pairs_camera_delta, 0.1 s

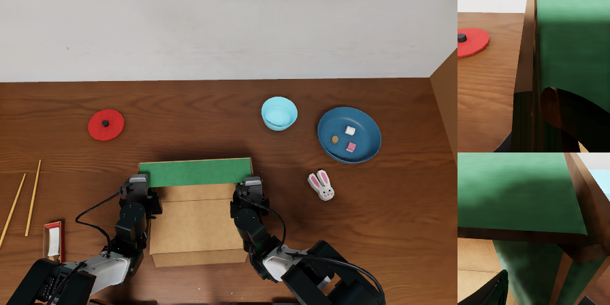R 48 90 853, -8 -72 69, 100 -8 4, 35. L -235 85 851, -5 -70 71, 100 -4 3, 9. Camera 896, 1 -41 -91

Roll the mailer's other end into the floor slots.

R: position x=+16 y=-10 z=+6 rotation rx=+0.4 ry=+2.0 rz=+3.4 grip=-15 | L: position x=+2 y=-1 z=+0 rotation rx=-0.3 ry=+0.8 rz=+1.0 grip=-9
